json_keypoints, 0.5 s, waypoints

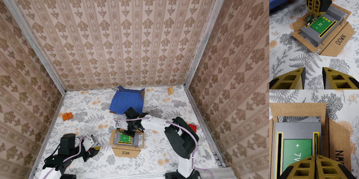R 283 10 64, 8 49 -87, 99 -17 0, 1. L 183 177 118, 42 -67 -61, -85 -53 0, 26. Camera -89 -35 896, 67 -4 -74, -7 -100 -1
{"right": {"points": [272.8, -48.5, 167.9, 272.7, 12.2, 63.9, 293.0, 8.8, 63.9]}, "left": {"points": [133.0, 257.3, 191.8, 163.7, 164.8, 118.2, 202.4, 189.0, 118.0]}}

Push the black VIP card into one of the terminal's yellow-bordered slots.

{"right": {"points": [272.5, -50.4, 168.0, 258.1, 12.9, 64.0, 307.3, 4.1, 63.8]}, "left": {"points": [132.4, 257.4, 192.5, 162.9, 165.2, 118.4, 201.9, 189.6, 118.4]}}
